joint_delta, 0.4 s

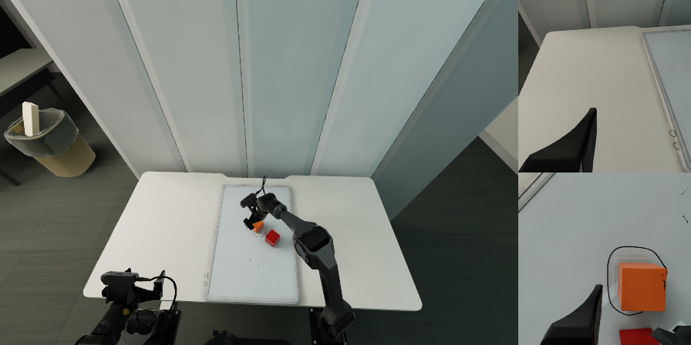R joints 33 125 -94 2 49 -14, 404 -44 95, 17 17 -97, 69 -73 -1, 99. L joints -1 3 -30 0 62 3, 113 304 288, 84 1 -55, -4 -100 -8, 100. Camera -74 -52 1000, 65 0 -76, -1 -100 0

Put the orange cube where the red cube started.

R502532527501446499488
